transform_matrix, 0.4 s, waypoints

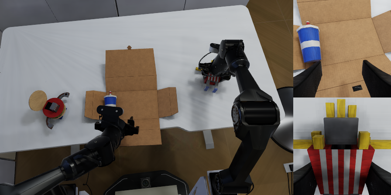R 412 -317 32, 3 0 -100, -31 -95 0, 60. L 240 59 103, 60 -18 -78, -20 -98 7, 60. Camera 31 -22 854, 36 -2 -93, -7 -100 -1
right matrix: 0.952 -0.306 0.027 0.412 -0.306 -0.952 -0.004 -0.317 0.027 -0.004 -1.000 0.032; gripper: 0.060
left matrix: 0.777 -0.200 0.596 0.240 -0.118 -0.978 -0.175 0.059 0.618 0.066 -0.783 0.103; gripper: 0.060

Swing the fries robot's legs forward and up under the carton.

right matrix: 0.938 -0.284 0.198 0.402 -0.277 -0.959 -0.064 -0.296 0.208 0.005 -0.978 0.070; gripper: 0.020
left matrix: 0.734 -0.387 0.558 0.218 -0.170 -0.900 -0.400 -0.001 0.658 0.199 -0.726 0.143; gripper: 0.000
